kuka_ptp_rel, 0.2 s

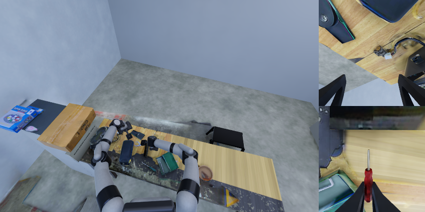R joints -63 13 -73 -82 10 66 -52, 469 -12 76, 2 -1 -100, 99 -17 2, 9. L joints -68 24 -55 -46 -53 -41 -56, 614 242 159, 29 17 -94, -51 86 0, 69. Camera -70 -44 1184, 68 -2 -73, -4 -100 -2

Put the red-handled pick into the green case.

R: PTP_REL {A1 -0.25, A2 0.69, A3 -0.54, A4 -0.57, A5 -1.09, A6 -2.72, A7 0.83}
R: GRIP(4.6)
L: GRIP(70.2)
